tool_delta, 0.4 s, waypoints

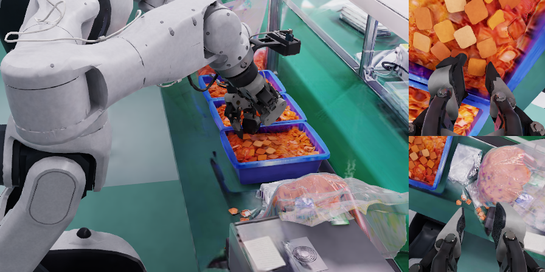R 127 487 925, 49 82 29, 51 0 -86, 36. L 104 699 1210, 18 95 -25, -81 0 -58, 21. Camera 787, 0 51 86, 100 0 0

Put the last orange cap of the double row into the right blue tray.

R499500500500500500501 L500501469500499501516
